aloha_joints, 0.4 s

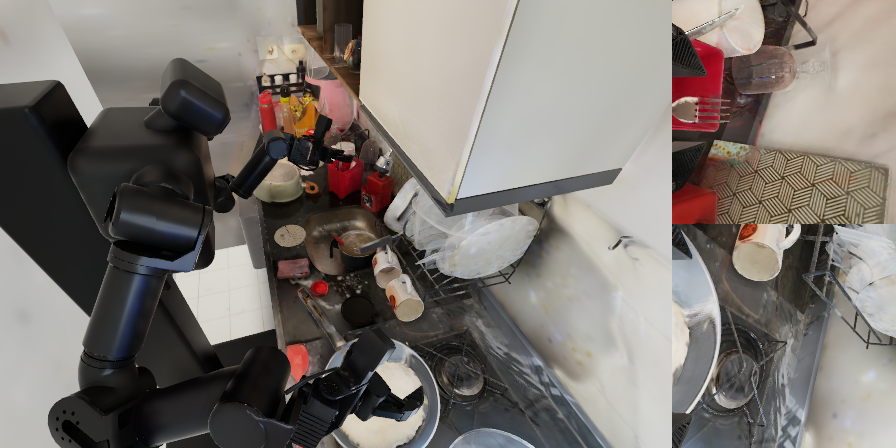R joints 29 -30 -47 -130 -20 49 52, 380 -446 196, 76 30 -58, 38 -92 2, 103. L joints -4 2 14 -133 20 65 31, 522 389 193, 78 42 -46, 48 -88 0, 51. Camera 181 -679 837, 20 72 -67, 96 -27 0
[-0.073, 0.029, 0.248, -2.313, 0.353, 1.141, 0.535, 0.49, 0.498, -0.527, -0.826, -2.269, -0.354, 0.858, 0.901, 1.00]

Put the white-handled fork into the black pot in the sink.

[-0.073, 0.065, 0.244, -2.293, 0.410, 1.122, 0.578, 0.48, 0.498, -0.527, -0.826, -2.269, -0.354, 0.858, 0.901, 1.00]
